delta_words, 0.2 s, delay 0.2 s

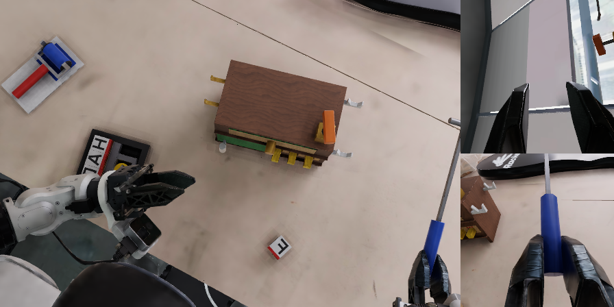R 252 693 -5, 17 33 93, 96 17 -24, 16. L -62 662 88, 90 -43 4, 35 78 52, 30. Camera 832, 0 98 19, 100 0 0

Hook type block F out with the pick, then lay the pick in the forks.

R left 58 up 9 away 34 tipnear 4 cw 7 tipright 5 close 16 L right 0
